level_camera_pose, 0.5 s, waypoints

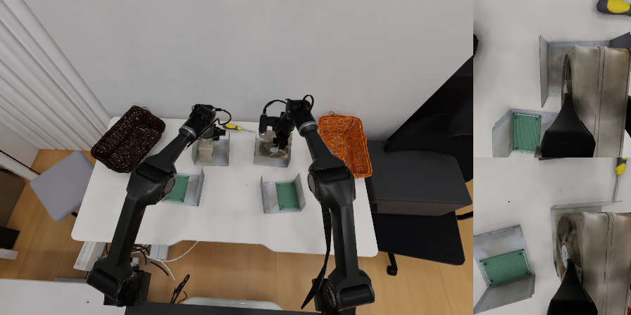R 149 833 513, -16 98 12, 12 -10 99, 52. L -122 854 533, -7 97 25, 100 9 -4, 47. Camera 1021, 0 89 46, 100 0 0
R537708378484598512512490599052 L470714383493597525600509496047

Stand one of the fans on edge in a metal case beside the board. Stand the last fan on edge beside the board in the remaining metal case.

R537700367489598517547490588012 L465699374495596528599507493004
